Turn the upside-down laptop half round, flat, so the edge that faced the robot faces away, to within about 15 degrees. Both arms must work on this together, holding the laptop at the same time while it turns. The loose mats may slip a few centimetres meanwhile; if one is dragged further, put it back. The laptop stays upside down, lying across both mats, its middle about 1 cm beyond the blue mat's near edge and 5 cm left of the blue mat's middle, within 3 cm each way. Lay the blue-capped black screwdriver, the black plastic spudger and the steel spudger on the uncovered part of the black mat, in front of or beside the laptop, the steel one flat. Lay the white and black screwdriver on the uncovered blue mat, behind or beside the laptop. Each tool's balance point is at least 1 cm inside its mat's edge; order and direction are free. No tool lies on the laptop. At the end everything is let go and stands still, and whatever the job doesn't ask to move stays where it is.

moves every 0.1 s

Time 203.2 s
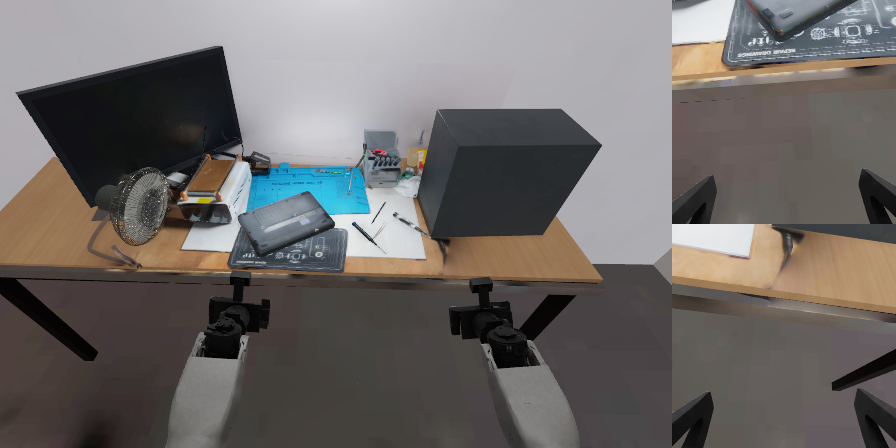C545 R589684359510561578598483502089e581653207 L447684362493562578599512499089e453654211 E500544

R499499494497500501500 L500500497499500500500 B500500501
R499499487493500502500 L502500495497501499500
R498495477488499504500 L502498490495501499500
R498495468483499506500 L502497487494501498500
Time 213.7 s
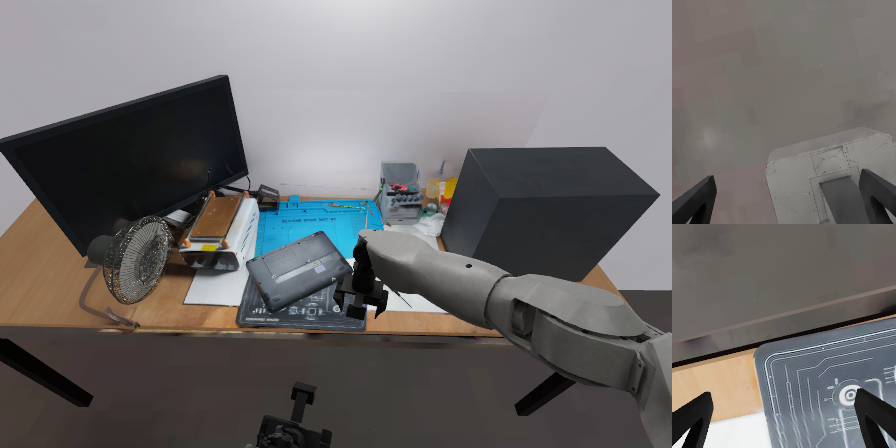C545 R519699366494598479403500524089e586604300 L486698295509592538597501477089e397629209 E500544

B519508499
B518508499
B518508499
B518508499
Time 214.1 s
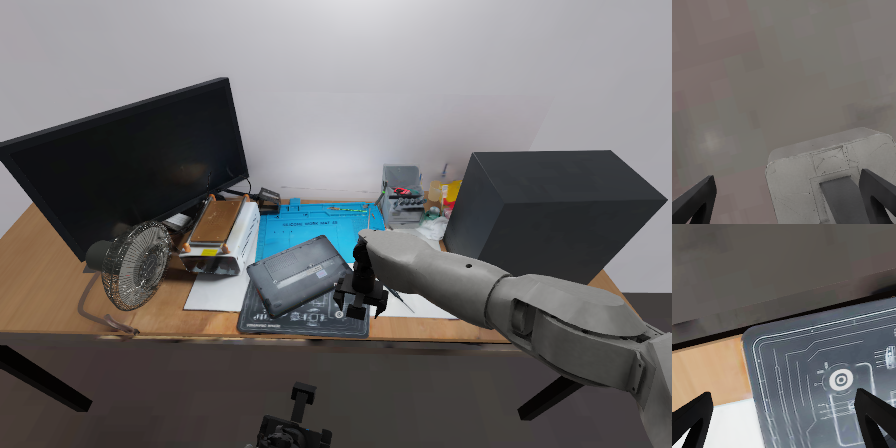C545 R517703363494598479403500525089e583608296 L484702292509592538597501476089e394633207 E500544

B519508499
B519508500
B519508500
B519508499
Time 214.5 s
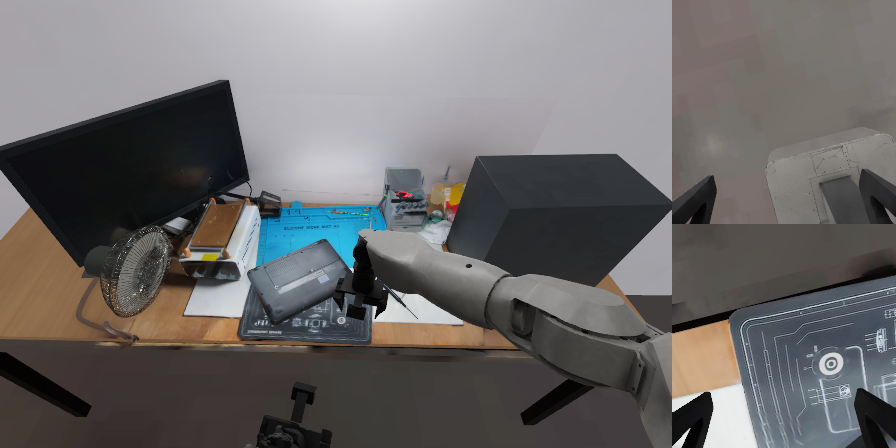C545 R520699367494598479403500526089e585604300 L486698297509592538597501475089e395629212 E500544

B518508499
B518508500
B518508499
B519508499
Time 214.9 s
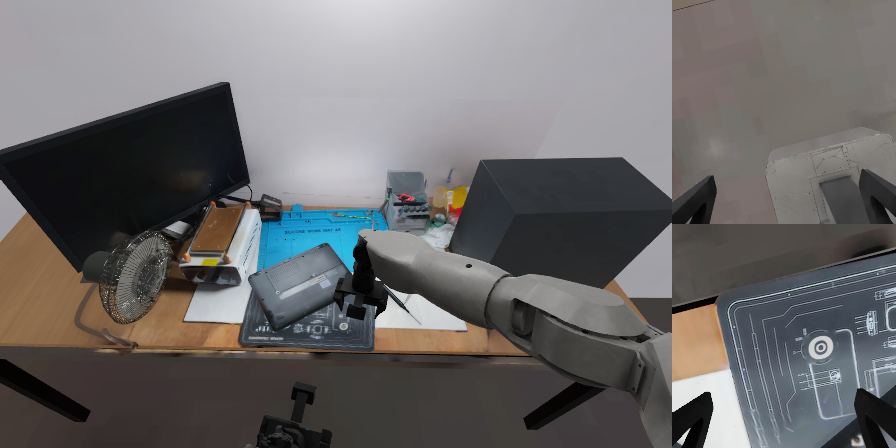C546 R520702365494598479403500525089e586607298 L487702294509592538597501476089e397632209 E500544

B519508500
B519508500
B519508499
B519508499
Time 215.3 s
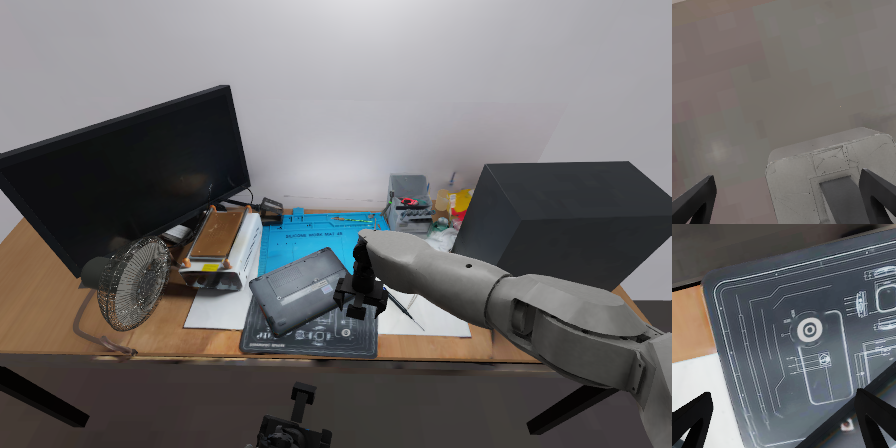C545 R517702367494598479403500525089e582607300 L483701296509592538597501476089e394632210 E500544

B518508499
B518508499
B518508500
B519508500
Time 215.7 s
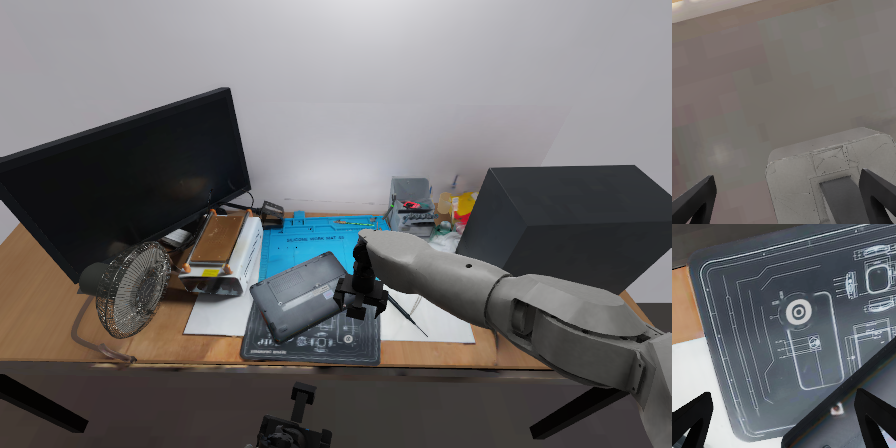C545 R519703366495598479403500523089e586608300 L487703295508592539597501478089e399633207 E500544

B519508499
B519508499
B519508499
B518508500
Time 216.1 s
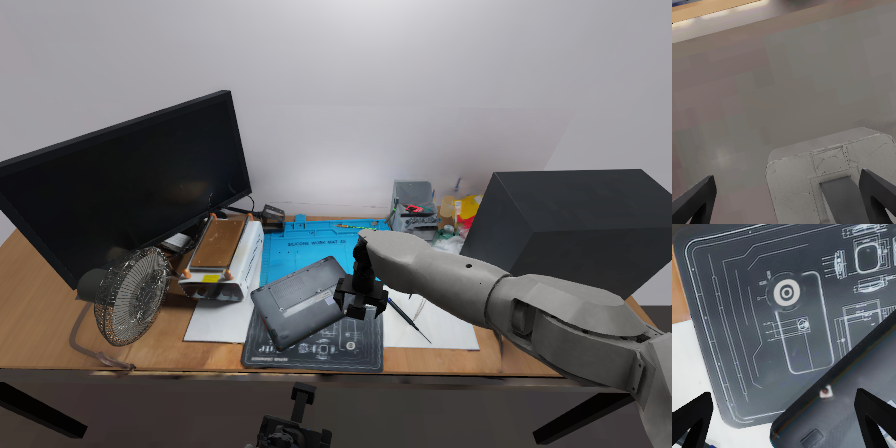C545 R516702366494598479403500525089e581607299 L482702296509592538597501476089e392632211 E500544

B518508500
B518508499
B519508499
B519508499
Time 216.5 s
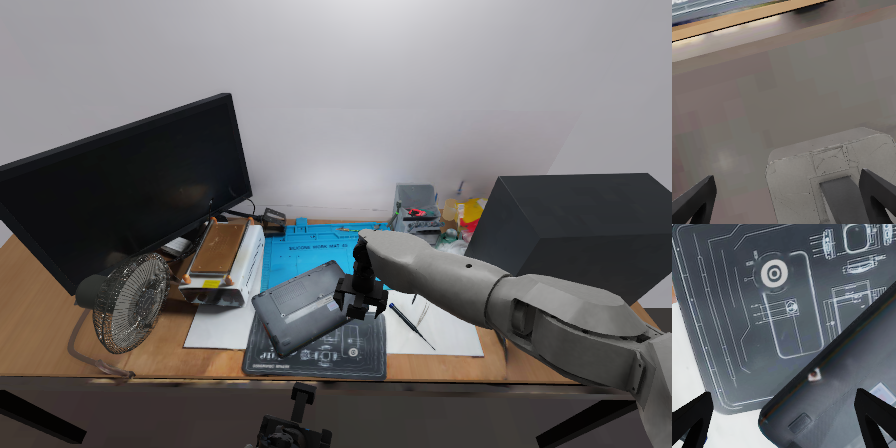C545 R516703365494598479403500524089e583608299 L483703294509592538597501477089e394633208 E500544

B519508500
B519508500
B519508499
B518508499
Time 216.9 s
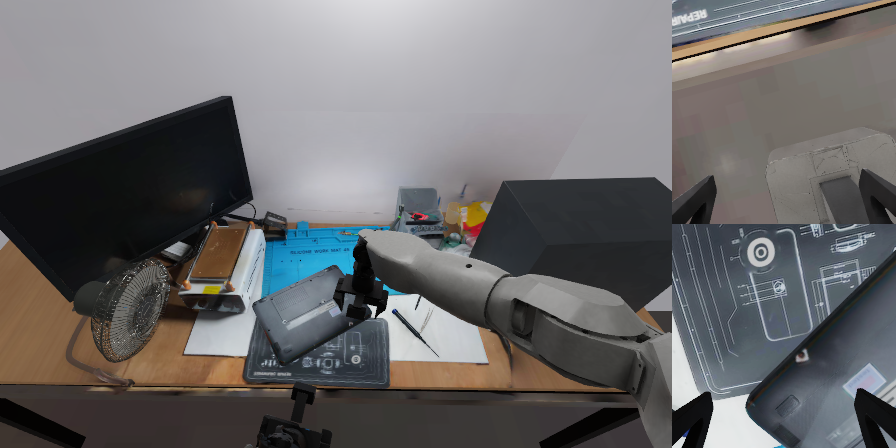C546 R518699365494598479403500525089e584604298 L484698295509592538597501476089e394629209 E500544

B518508500
B518508499
B519508499
B519508499
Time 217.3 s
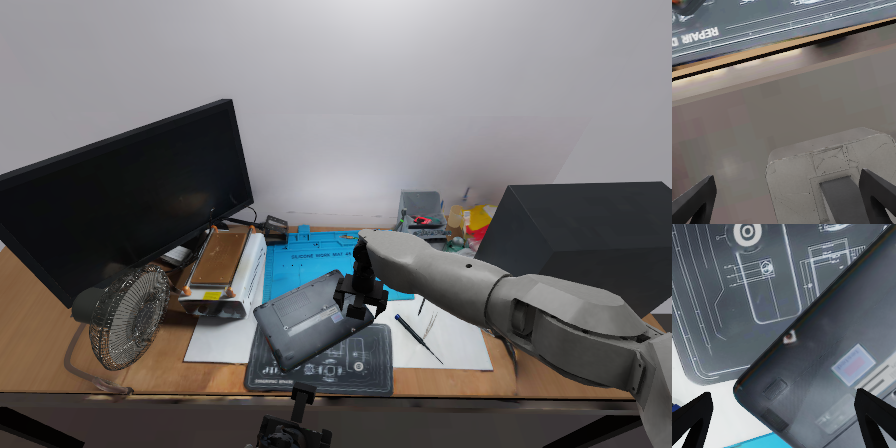C545 R519702365494598479403500525089e585608299 L485702294509592538597501476089e396632208 E500544

B519508499
B519508500
B518508500
B518508499
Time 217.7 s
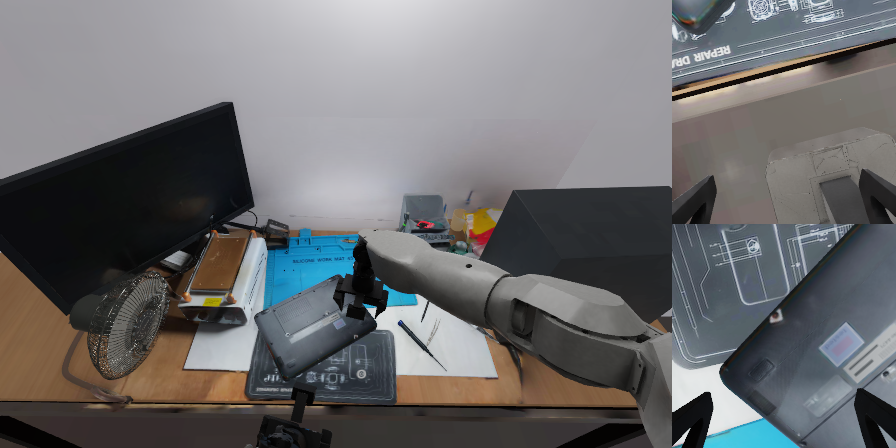C545 R512701364495598479403500523089e578606298 L479700293508592539597501478089e391631205 E500544

B518508499
B519508499
B519508500
B519508500
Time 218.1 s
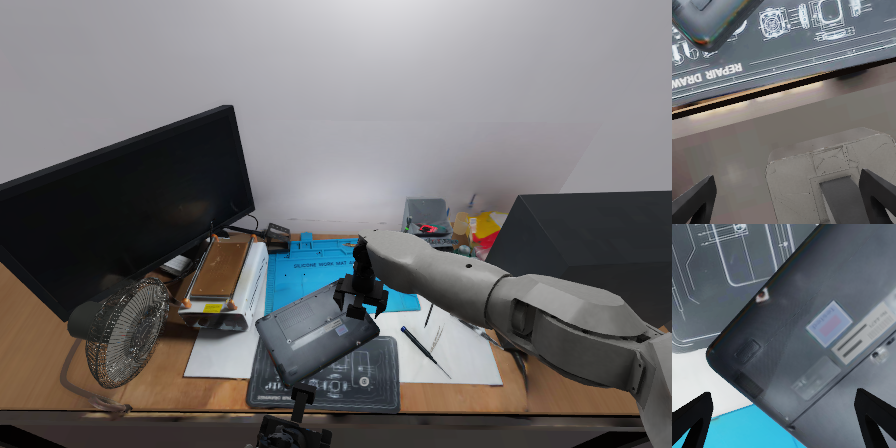C546 R518704364494598479403500526089e583609297 L484703294509592538597501475089e393634209 E500544

B519508499
B519508499
B518508499
B518508499
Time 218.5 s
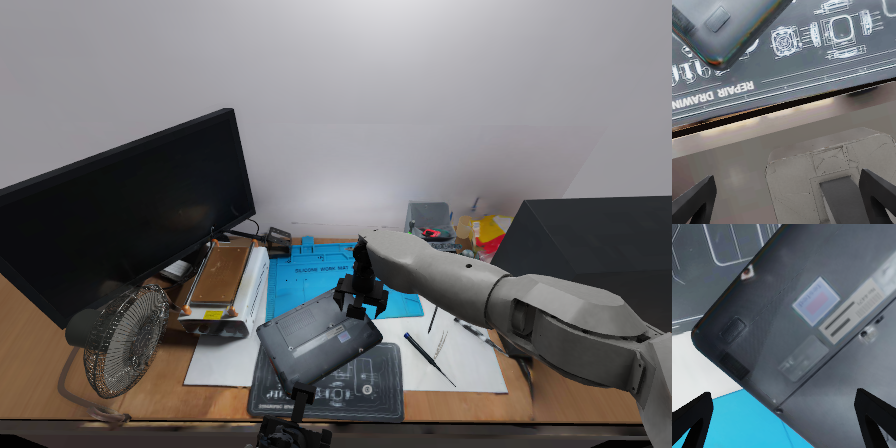C545 R518700364494598479403500526089e584606297 L485700294509592538597501476089e394631208 E500544

B518508500
B519508500
B519508499
B519508499
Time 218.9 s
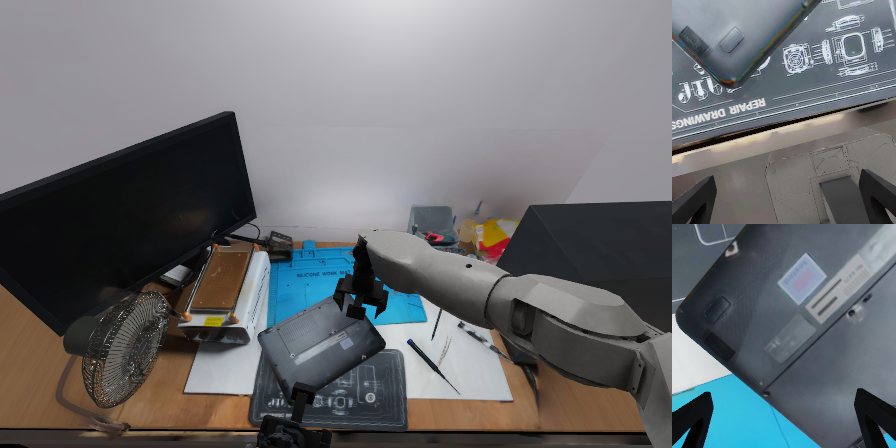C546 R517700365494598479403500525089e582606298 L483700294509592538597501476089e393631208 E500544

B519508499
B518508500
B518508500
B518508499
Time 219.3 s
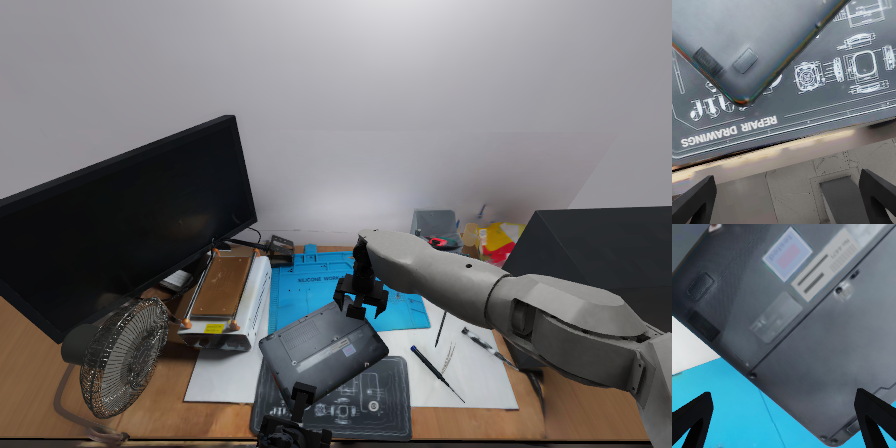C545 R518702366494598479403500525089e584607299 L485702295509592538597501476089e395632210 E500544

B519508499
B519508499
B519508500
B519508500
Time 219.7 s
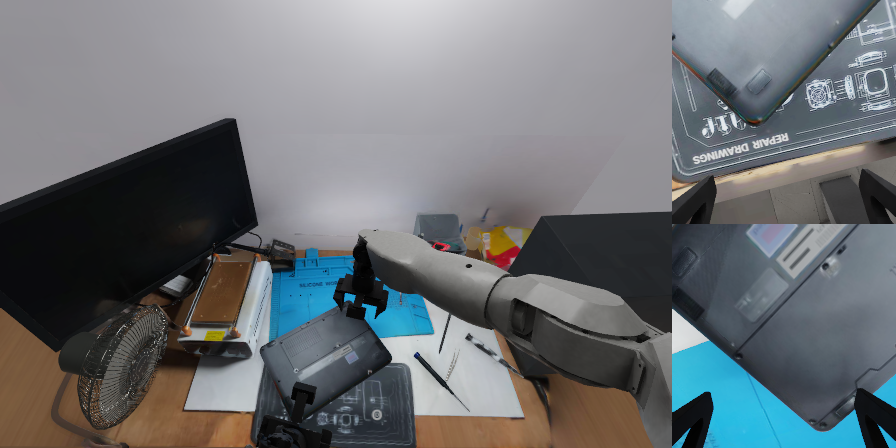C544 R520698365494598479403500525089e586604299 L486698294509592538597501477089e397629208 E500544

B519508499
B518508499
B518508499
B518508499
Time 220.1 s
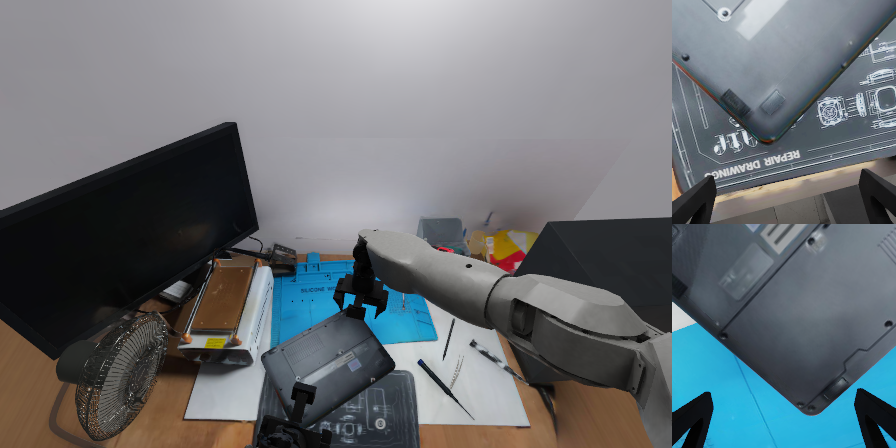C545 R519701366494598479403500525089e585607299 L486701295509592538597501476089e396632209 E500544

B518508500
B519508500
B519508499
B519508499
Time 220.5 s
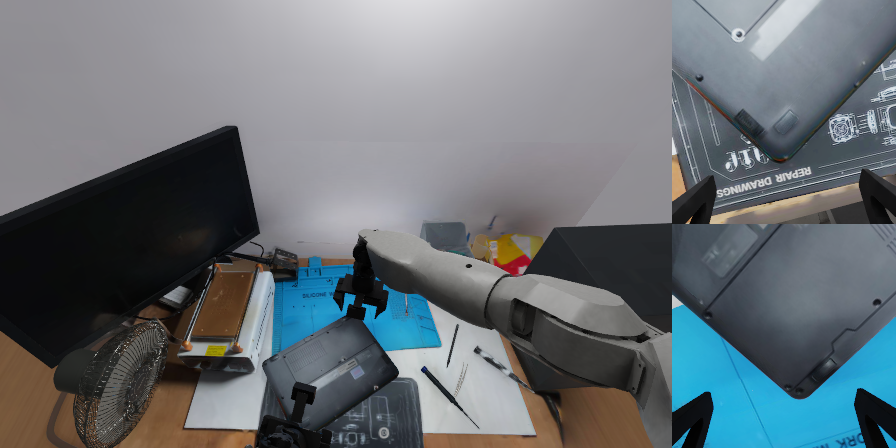C545 R517703367494598479403500524089e583609301 L484703296509592538597501477089e395634209 E500544

B519509500
B519509500
B519508499
B519508499
